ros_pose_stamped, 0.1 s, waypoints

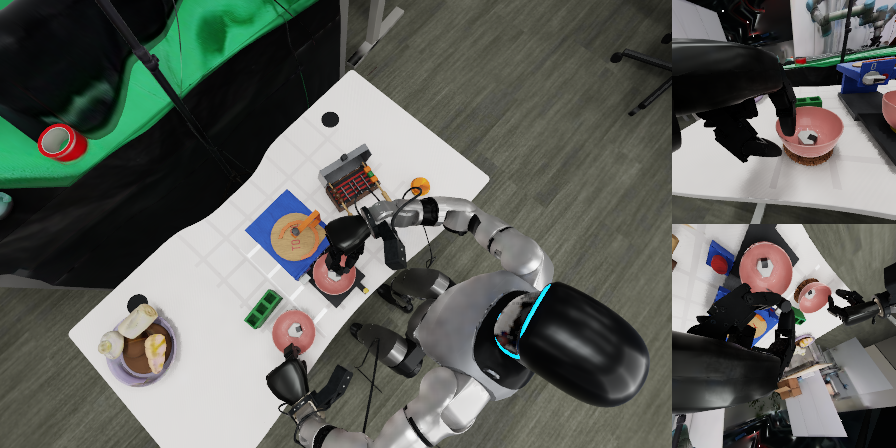R 281 56 206, -30 50 -81, 41 84 36, 12, tips -8 78 126, 2 100 124, -44 51 62. L 240 296 73, 11 -22 -97, -85 49 -21, 20, tips -14 -73 125, -13 -102 124, -52 -48 59. Camera 248 129 950, 15 -19 -97, -80 -61 0
right_pose: {position: {x: 0.2807, y: 0.0563, z: 0.2060}, orientation: {x: -0.172, y: -0.937, z: -0.228, w: 0.203}}
right_gripper: {position: 0.0117}
right_thumb: {thumb_x: -0.0079, thumb_y: 0.0780, thumb_z: 0.1256}
right_index: {index_x: 0.0016, index_y: 0.1002, index_z: 0.1239}
right_middle: {middle_x: -0.0437, middle_y: 0.0505, middle_z: 0.0621}
left_pose: {position: {x: 0.2397, y: 0.2963, z: 0.0732}, orientation: {x: 0.491, y: -0.862, z: 0.126, w: 0.007}}
left_gripper: {position: 0.0204}
left_thumb: {thumb_x: -0.0143, thumb_y: -0.0729, thumb_z: 0.1252}
left_index: {index_x: -0.0126, index_y: -0.1018, index_z: 0.1238}
left_middle: {middle_x: -0.0517, middle_y: -0.0475, middle_z: 0.0585}

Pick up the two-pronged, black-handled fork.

right_pose: {position: {x: 0.2809, y: 0.0563, z: 0.2062}, orientation: {x: -0.174, y: -0.936, z: -0.228, w: 0.205}}
right_gripper: {position: 0.0000}
right_thumb: {thumb_x: -0.0079, thumb_y: 0.0779, thumb_z: 0.1256}
right_index: {index_x: 0.0015, index_y: 0.1007, index_z: 0.1241}
left_pose: {position: {x: 0.2458, y: 0.2883, z: 0.1032}, orientation: {x: 0.494, y: -0.859, z: 0.136, w: 0.007}}
left_gripper: {position: 0.0361}
left_thumb: {thumb_x: -0.0148, thumb_y: -0.0690, thumb_z: 0.1261}
left_index: {index_x: -0.0136, index_y: -0.1051, index_z: 0.1246}
